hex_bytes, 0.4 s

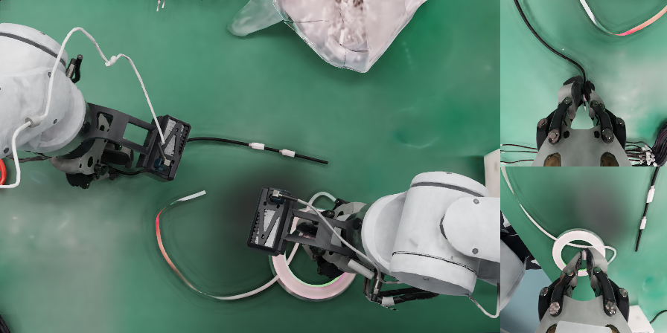R 198 831 89, -29 95 7, 26 0 97, 8. L -52 853 180, 31 95 -9, -27 0 -96, 3. Camera 866, 14 97 21, 99 -15 0

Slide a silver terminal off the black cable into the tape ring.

7F37CA879800800800FFF800800800800800800FFF
